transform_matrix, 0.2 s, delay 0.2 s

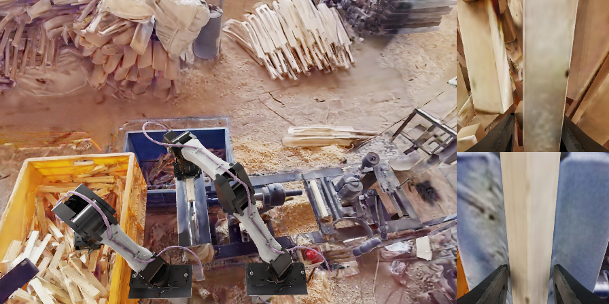R 353 118 679, 0 1 -100, 15 -99 -1, 34. L 107 517 561, -37 49 -79, 18 -80 -58, 31. Camera -165 -2 1616, 57 -4 -82, -3 -100 3
right matrix: 0.989 0.149 0.000 0.353 0.149 -0.989 0.014 0.118 0.002 -0.014 -1.000 0.679; gripper: 0.034
left matrix: 0.912 0.180 -0.370 0.107 0.355 -0.797 0.489 0.517 -0.207 -0.577 -0.790 0.561; gripper: 0.031

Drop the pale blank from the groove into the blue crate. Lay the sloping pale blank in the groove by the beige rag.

right matrix: 0.989 0.149 0.002 0.353 0.149 -0.989 0.006 0.119 0.003 -0.006 -1.000 0.677; gripper: 0.024
left matrix: 0.915 0.178 -0.362 0.108 0.347 -0.807 0.479 0.514 -0.207 -0.563 -0.800 0.561; gripper: 0.011
